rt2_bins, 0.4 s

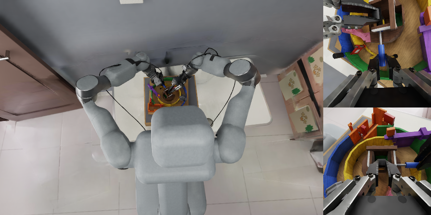R 439 -27 164, -35 61 -71, 87 50 0, 16. L 503 15 155, -6 -42 -91, -45 82 -35, 12. Camera -43 50 1316, 31 -1 -95, -5 -100 0

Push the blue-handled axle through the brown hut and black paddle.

0 128 128 128 128 128 128 255 122 125 128 128 128 128 232
